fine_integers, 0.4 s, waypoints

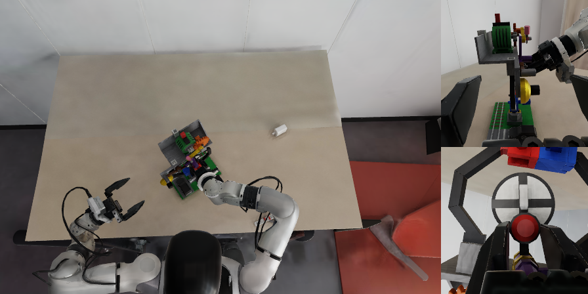R 343 46 171, 71 47 -52, -62 77 -16, 26. L 226 211 241, 62 -77 13, -78 -63 -1, 78. Camera 26 -43 1092, 38 1 -92, 4 -100 1
34347,4634,17111,-8003,19742,2292,2554,22646,21132,24068,15538,-7564,17840,7816

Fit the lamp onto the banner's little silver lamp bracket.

34301,4637,16755,-8000,19785,2308,0,22660,21157,24064,15542,-7546,17833,7927
